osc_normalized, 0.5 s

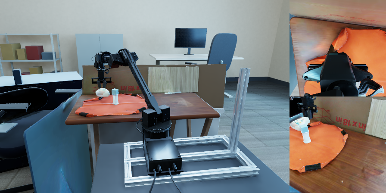R 412 210 56, -1 0 -100, 12 -99 0, 11. Camera -575 108 316, 95 -11 -30, -12 -99 1

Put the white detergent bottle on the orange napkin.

[-0.015, 0.022, 0.005, 0.001, -0.002, 0.000, 1.00]
